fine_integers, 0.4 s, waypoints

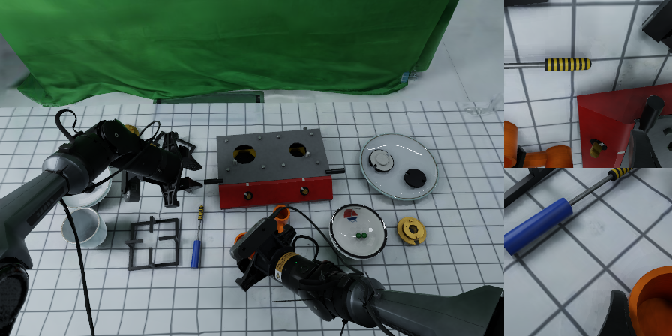R 274 31 27, 49 55 -68, 74 -67 0, 48. L 399 140 84, 20 -48 -85, 98 10 18, 33. Camera 89 18 676, 49 1 -87, 1 -100 0
27404,3098,2675,-23869,-10617,-10395,4778,39905,14017,8414,18031,19020,-3012,3319

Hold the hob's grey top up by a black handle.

27404,3098,2675,-23869,-10617,-10395,437,40805,11735,4494,18050,19039,-3060,3368
